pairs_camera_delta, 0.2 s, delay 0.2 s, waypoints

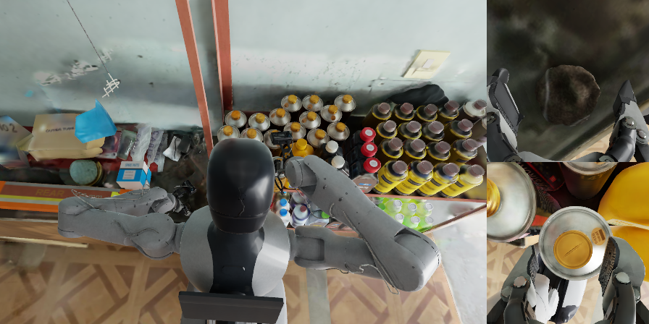R 131 7 1010, -21 -10 97, 97 -13 19, 66. L -294 224 1365, 25 25 94, 67 66 -35, 99. Camera 1331, 1 -47 -88

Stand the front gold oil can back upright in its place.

R: position x=+6 y=-21 z=-62 rotation rx=+0.5 ry=+0.0 rz=+0.1 grip=+2 | L: position x=-9 y=-27 z=-62 rotation rx=+0.5 ry=+0.1 rz=-0.3 grip=+1
